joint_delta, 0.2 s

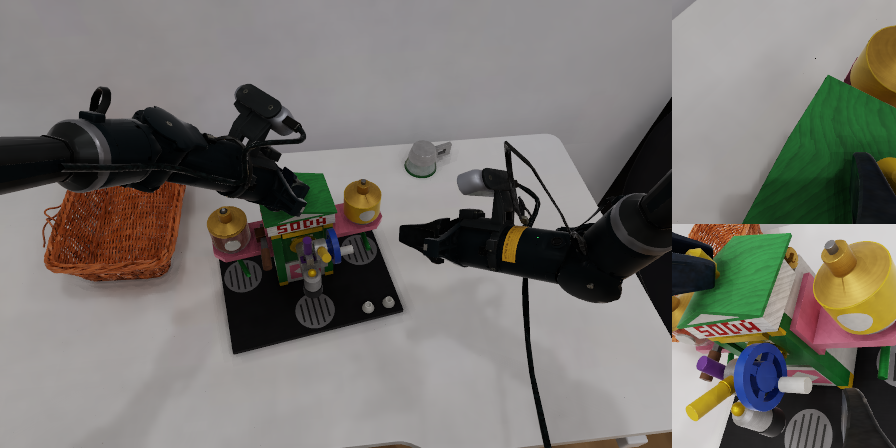R joints 2 118 -36 -51 -56 45, 372 -151 175, 58 67 -46, 41 -73 -54, 20. L joints -26 121 -81 -58 23 72, 445 4 207, 40 -56 -73, -78 -62 6, 17. Camera 8 -5 695, 60 -7 -80, -11 -99 0

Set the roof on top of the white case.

R500500500500500500499 L488491537409453609483
